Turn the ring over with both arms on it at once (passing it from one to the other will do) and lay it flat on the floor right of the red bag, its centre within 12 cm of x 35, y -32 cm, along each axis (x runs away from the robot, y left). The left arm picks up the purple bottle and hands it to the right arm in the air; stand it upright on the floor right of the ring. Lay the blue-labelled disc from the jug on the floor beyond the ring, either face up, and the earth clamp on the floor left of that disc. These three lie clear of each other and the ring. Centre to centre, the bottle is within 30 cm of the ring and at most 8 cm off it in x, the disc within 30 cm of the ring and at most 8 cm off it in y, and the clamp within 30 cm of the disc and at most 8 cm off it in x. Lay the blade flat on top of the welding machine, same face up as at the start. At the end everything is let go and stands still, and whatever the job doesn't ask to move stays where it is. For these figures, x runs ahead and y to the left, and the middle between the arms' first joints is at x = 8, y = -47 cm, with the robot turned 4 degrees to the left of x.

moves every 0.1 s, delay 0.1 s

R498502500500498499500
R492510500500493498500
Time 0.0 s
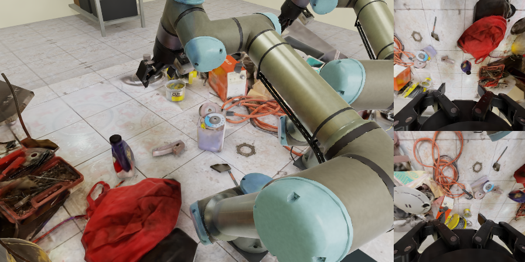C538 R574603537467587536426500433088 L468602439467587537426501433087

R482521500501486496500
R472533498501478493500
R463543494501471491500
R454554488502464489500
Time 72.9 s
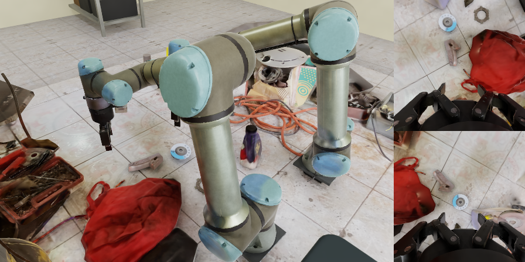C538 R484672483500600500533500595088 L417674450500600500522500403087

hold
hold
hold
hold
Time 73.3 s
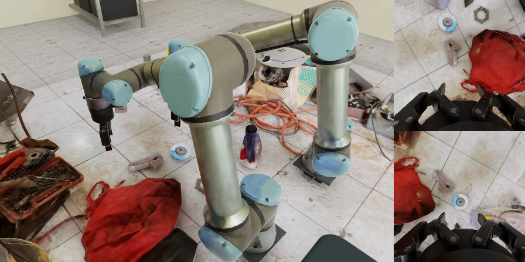C538 R484672483500600500533500595088 L417674450500600500522500403087

hold
hold
hold
hold
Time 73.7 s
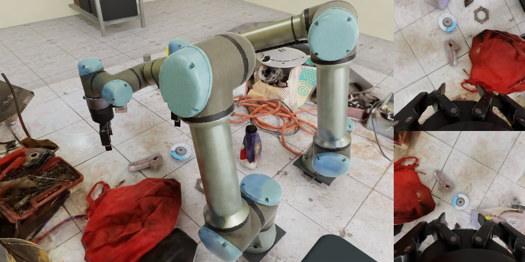C538 R484672483500600500533500595088 L417674450500600500522500403087

hold
hold
hold
hold
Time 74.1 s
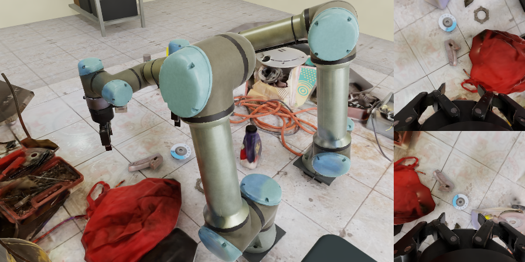C538 R484672483500600500533500595088 L417674450500600500522500403087

done
